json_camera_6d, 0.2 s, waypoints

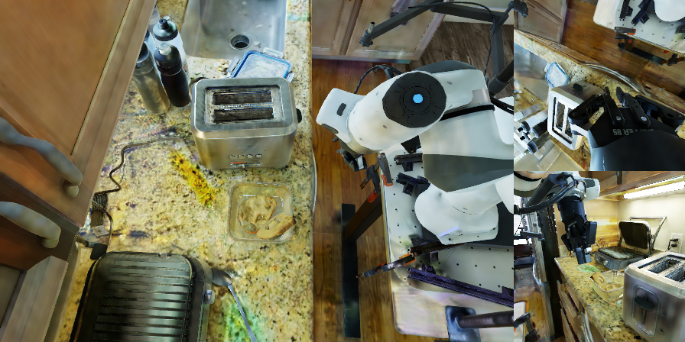R 186 -59 735, -2 7 100, 29 95 -7, 24. Camera 850, 0 -45 -89
{"arm": {"position": [0.186, -0.059, 0.735], "rotation": [0.957, -0.288, 0.038, 0.290, 0.955, -0.067], "gripper": 0.024}}

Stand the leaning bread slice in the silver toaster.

{"arm": {"position": [0.174, -0.013, 0.724], "rotation": [0.940, -0.325, 0.106, 0.329, 0.944, -0.018], "gripper": 0.024}}
